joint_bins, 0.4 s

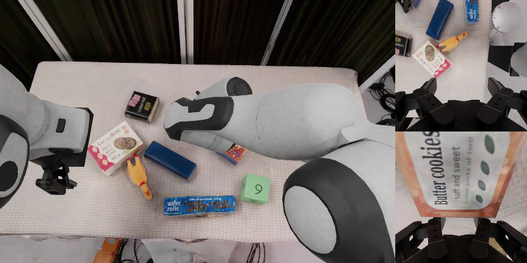R joints 4 36 22 -122 31 176 69, 576 26 28, 24 36 -90, -83 56 0, 48. L joints -1 -42 1 -154 -1 112 44, 324 246 306, -1 -3 -100, -100 -2 1, 85. Camera 180 2 852, 38 -1 -93, 4 -100 2

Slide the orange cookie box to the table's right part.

74 120 166 99 126 128 85 144 128 128 128 128 128 128 128 255
